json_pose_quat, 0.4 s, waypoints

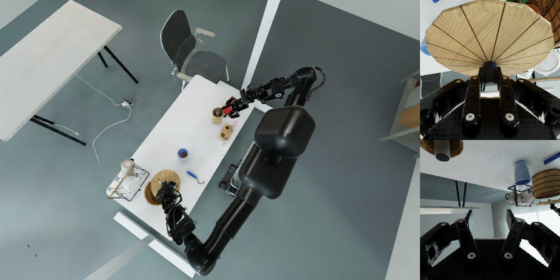R 337 -216 280, 61 61 -51, -66 74 10, 58. L 404 363 237, 62 -24 -75, 35 94 0, 24. Camera 147 261 1297, 16 -25 -95, -85 -53 0
{"right": {"position": [0.337, -0.216, 0.280], "rotation": [0.447, -0.286, 0.820, 0.215], "gripper": 0.058}, "left": {"position": [0.404, 0.363, 0.237], "rotation": [0.350, 0.166, 0.920, -0.066], "gripper": 0.024}}

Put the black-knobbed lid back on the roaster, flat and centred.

{"left": {"position": [0.429, 0.416, 0.234], "rotation": [0.355, 0.131, 0.924, -0.048], "gripper": 0.010}}
